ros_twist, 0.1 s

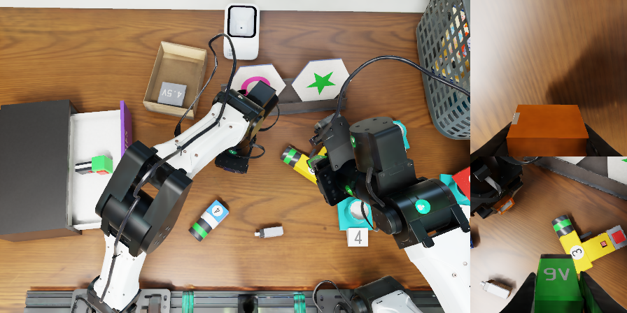R 249 -135 226, 50 29 -81, 51 -86 1, 27. L 313 17 46, -3 0 -100, 95 -30 -3, 38. Camera 26 34 900, 33 -2 -94, 0 -100 2

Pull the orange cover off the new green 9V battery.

right_twist: {linear: {x: 0.000, y: 0.000, z: 0.000}, angular: {x: 0.00, y: 0.00, z: 0.00}}
right_gripper: {position: 0.000}
left_twist: {linear: {x: -0.006, y: -0.011, z: -0.041}, angular: {x: 0.06, y: 0.02, z: 0.01}}
left_gripper: {position: 0.000}
